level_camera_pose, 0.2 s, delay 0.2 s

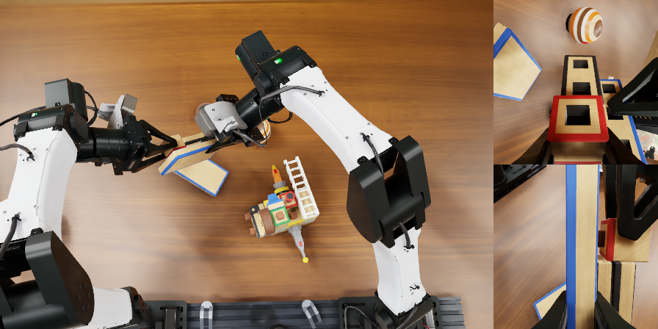R -72 738 277, -74 56 -39, -53 -11 84, 16. L -151 733 271, 77 61 19, 56 -78 28, 31. Camera 903, 0 95 31, 100 0 0
R482684319426556461447489584016 L462683318577561519556422528031

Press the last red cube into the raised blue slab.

R482685319427556461447490584000 L460684319577561519556422528020
